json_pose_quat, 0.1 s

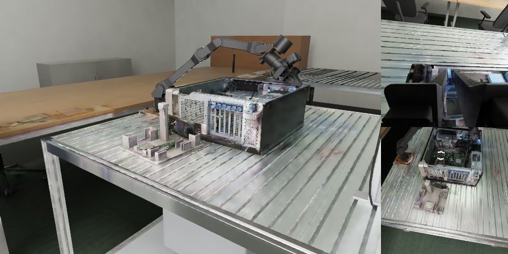R 417 505 180, 75 36 -56, 50 -86 12, 11. Camera 1390 -309 373, -90 31 -30, 32 95 0
{"arm": {"position": [0.417, 0.505, 0.180], "rotation": [0.071, -0.845, -0.258, -0.463], "gripper": 0.011}}

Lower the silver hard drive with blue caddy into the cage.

{"arm": {"position": [0.417, 0.506, 0.179], "rotation": [0.074, -0.844, -0.257, -0.465], "gripper": 0.000}}
